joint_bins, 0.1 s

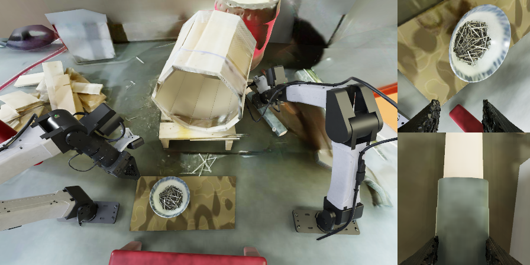R joints 17 128 88 -16 -4 -10, 515 -231 20, 50 21 -84, 46 -89 5, 33. L joints -37 63 52 -71 31 -15, 92 221 162, -23 -48 -85, -35 -77 53, 37. Camera -85 4 732, 51 4 -86, 4 -100 -2

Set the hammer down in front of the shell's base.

128 128 128 128 128 128 0 128 128 128 128 128 128 104
